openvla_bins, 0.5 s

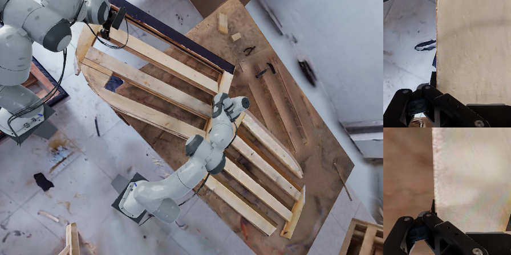R 188 -153 1608, -39 -3 92, -85 -37 -37, 79. L -487 -569 1336, -11 24 96, -29 92 -26, 82. Camera 1405, 43 -11 -90

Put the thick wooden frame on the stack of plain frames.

130 127 123 128 128 128 114 129 128 125 128 128 128 121
